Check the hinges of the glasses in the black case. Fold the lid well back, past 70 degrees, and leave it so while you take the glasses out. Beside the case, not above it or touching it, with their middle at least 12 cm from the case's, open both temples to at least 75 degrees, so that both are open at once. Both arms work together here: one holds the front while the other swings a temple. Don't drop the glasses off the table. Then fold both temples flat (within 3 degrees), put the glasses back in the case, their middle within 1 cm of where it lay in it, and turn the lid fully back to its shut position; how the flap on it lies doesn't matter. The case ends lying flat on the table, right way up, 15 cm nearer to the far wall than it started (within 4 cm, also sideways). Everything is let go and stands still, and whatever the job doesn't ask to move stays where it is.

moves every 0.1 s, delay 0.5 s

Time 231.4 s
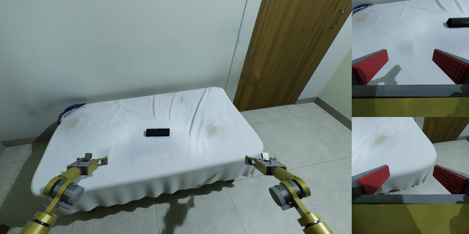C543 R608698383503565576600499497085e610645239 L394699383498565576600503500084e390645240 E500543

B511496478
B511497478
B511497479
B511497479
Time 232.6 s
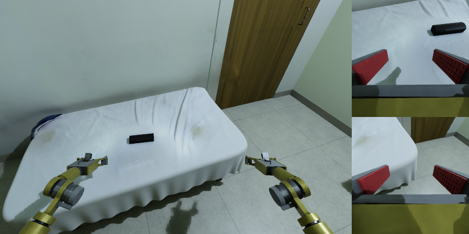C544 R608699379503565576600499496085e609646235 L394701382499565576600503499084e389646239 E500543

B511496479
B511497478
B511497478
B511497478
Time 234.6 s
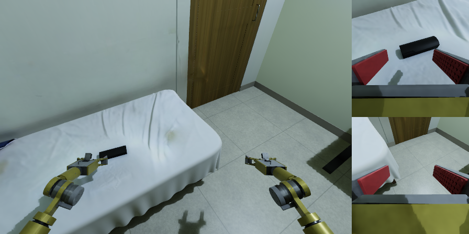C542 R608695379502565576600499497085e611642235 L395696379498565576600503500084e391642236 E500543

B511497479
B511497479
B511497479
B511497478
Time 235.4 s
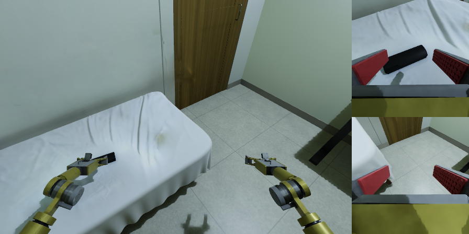C543 R607699382502565576600499498085e610646239 L394700382498565576600503501084e391646239 E500543

B512497479
B511497479
B511497479
B511497478
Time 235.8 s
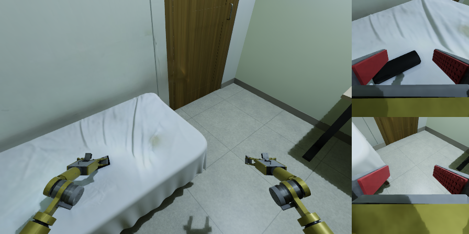C543 R607701378503565576600499497085e608648234 L393703379499565576600503500084e389648236 E500543

B511497478
B511497478
B511497478
B511497479
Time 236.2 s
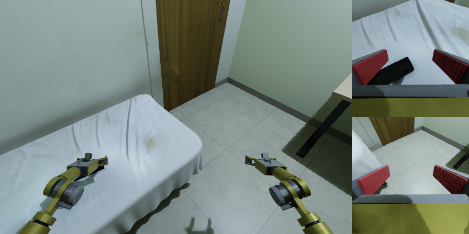C543 R606696382503565576600499497085e608643238 L393697383498565576600503500084e389643240 E500543

B509498484
B506498490
B503499495
hold
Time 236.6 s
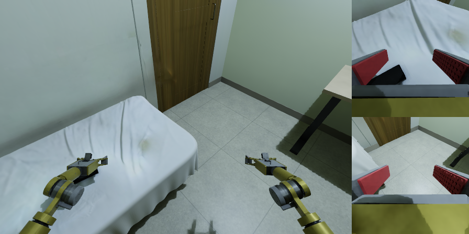C543 R606697384501565576600499499085e611644240 L392698380497565576600503502084e391644237 E500543

hold
hold
hold
L495502489496496499488
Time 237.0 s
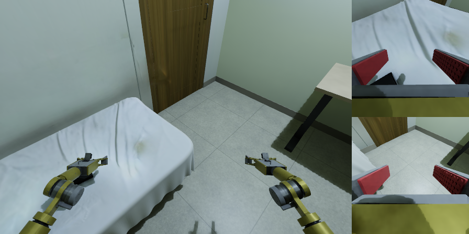C543 R608697382502565576600499497085e611644238 L395698382498565576600503500084e391644238 E500543

L490505478493492497488
L484506464488485495468
L477509450483480494479
L477508447483479493464
L476509447483479493481
L477509450483480494470e500500511
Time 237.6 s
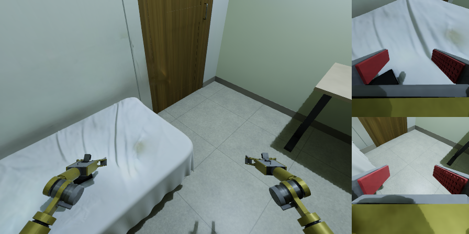C543 R608697382502565576600499498085e611644238 L393699378496568573600502504076e393644238 E500543

L477509454484481494486e492499514
L479514477490488497484
L485518497496494498500
L491514502498498499500
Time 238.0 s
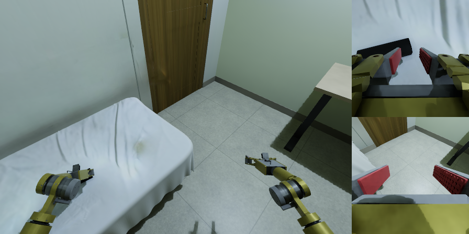C543 R608697382502565576600499498085e611644238 L383704356484585550594498533030e401644238 E500543

L495508504
L498503503e491500502
Le492500500
hold
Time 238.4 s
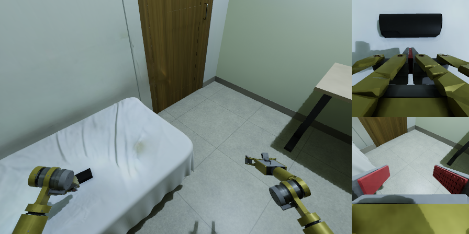C543 R608697382502565576600499498085e611644238 L375709341481594529584500554000e400644243 E500543

hold
hold
L500505503
L500510507
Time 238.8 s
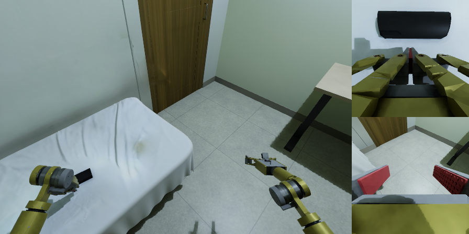C543 R608697382502565576600499498085e611644238 L372712343481594528583500555000e398644244 E500543

L498514511
L497516514
L495510513
L493504512e489498510
L494498509e490498508
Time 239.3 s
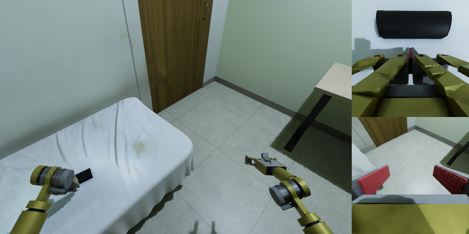C543 R608697382502565576600499498085e611644238 L373713343481594528584500555000e397643245 E500543

L495495506
L497492505
L497490505
L495488507
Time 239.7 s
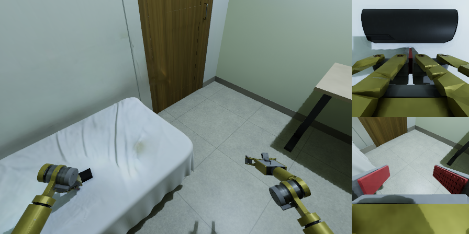C543 R608697382502565576600499498085e611644238 L371719348482594528584500555000e396643249 E500543

L493485510
L491485514501501500500
L489487517501502500500
L489490516502512501514
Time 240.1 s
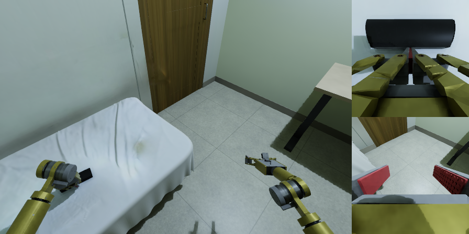C543 R608697382502565576600499498085e611644238 L370717351482594528584500555000e393642252 E500543

L491492514504521501507
L491494511505527501511
L491494510506532502500
L490494507506533502510
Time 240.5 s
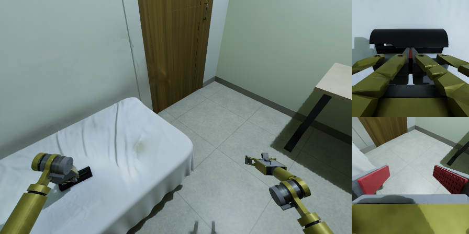C543 R608697382502565576600499498085e611644238 L367711356482594529584500554000e390641256 E500543

L491494506505532501508
L492496505504532501507
L493497503503533500500
L494498501502533500500
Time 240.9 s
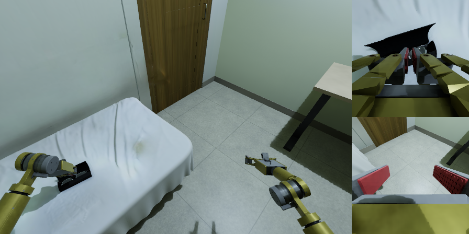C543 R608697382502565576600499498085e611644238 L364707363493592539598498521008e377638254 E500543

L494497501502532500500
L495499500501532499500
L496498501501531499500
L498502501501521499500
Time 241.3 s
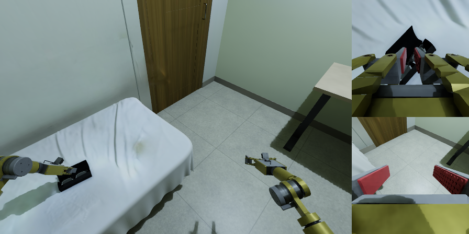C543 R608697382502565576600499498085e611644238 L362705365515588544595499469017e358630252 E500543

L500507501500512499500
L502510498500506500500
L503509498
L501505498
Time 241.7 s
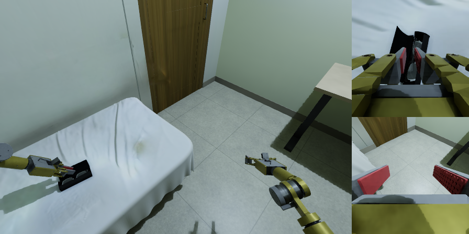C543 R608697382502565576600499498085e611644238 L362705365537587533568500426017e345618261 E500543

hold
hold
hold
L500504499
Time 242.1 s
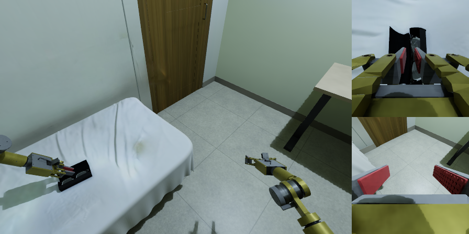C543 R608697382502565576600499498085e611644238 L361708365542587527554500416017e345613270 E500543

L500507498
L500511496500499500500
L501514495
L502513495
L502510496
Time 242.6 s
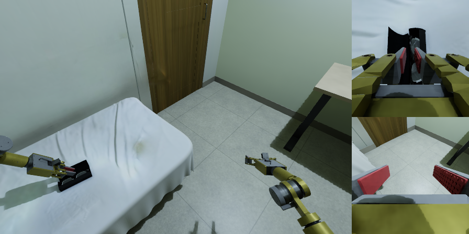C543 R608697382502565576600499498085e611644238 L362709365542586527554500416017e346614270 E500543

L501507498
L500506500
L500503500500499500490
L500501500500499500489
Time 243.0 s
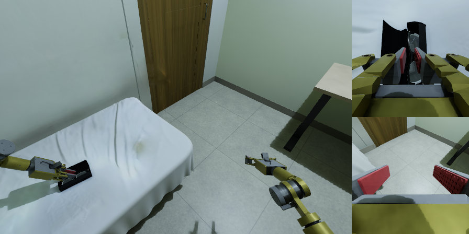C543 R608697382502565576600499498085e611644238 L362713363542587528555500416017e347615269 E500543

L500501500500500500492
hold
hold
hold
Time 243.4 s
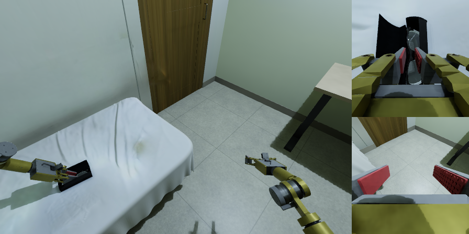C543 R608697382502565576600499498085e611644238 L362716363542586528555500417017e348616270 E500543

L499500499500500500490
L499500499499500500491
L499501500499500500491
hold
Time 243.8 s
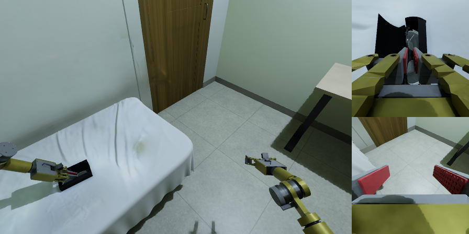C543 R608697382502565576600499498085e611644238 L363716363542586528555500417011e348616269 E500543

hold
hold
hold
hold
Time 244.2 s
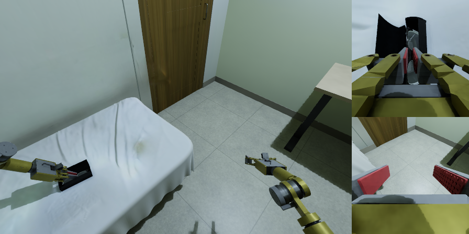C543 R608697382502565576600499498085e611644238 L362716363542586528555500417010e348616270 E500543

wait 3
R490497498499499502500 L501499500
R480494497498499504500 L501498500
R464488495496498508492e516498509 L501495501
R452483493494497511492e521497515 L501493502
R450481493495495510490 L498494506
R448481494495496510495 L495495509
R448482493494496511495e503498520 L493494512
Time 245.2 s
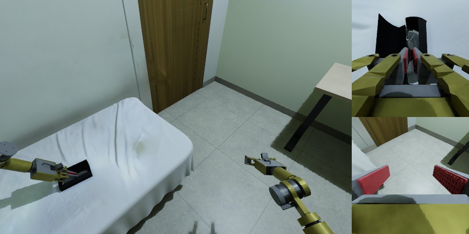C543 R606696381501565576600501498085e611644239 L362716363542586528555500417009e348616270 E500543

R447481494494496512495e505497521 L492494513
R450482493495496510492 L494487510
R448481493495496511495 L497480507
R448482493494497511493 L503472504
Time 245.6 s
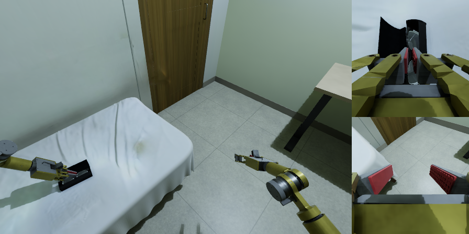C543 R587690378488571570599516502074e615643244 L362714364542587527555499417008e348615271 E500543

R448481494494497511500 L509465502
R447481493494496511493 L523471496498498496493
R448481493495496511500 L536478490495497491493
R448481493495497511493 L548487484491495485493
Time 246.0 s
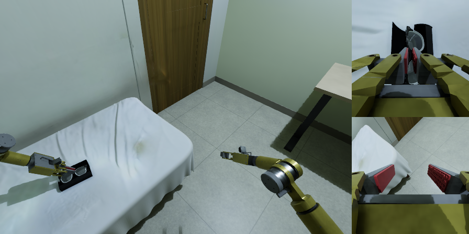C543 R564682375472573562595532505067e613642252 L360710368542587527555499417008e348612276 E500543

R448482492494497511495e489495517 L555494482489493482493
R447481492494496512493e493494519 L558494482488492480493
R450482493494496511500 L558493482488492479493
R449482493494496511493 L558486487488492479493
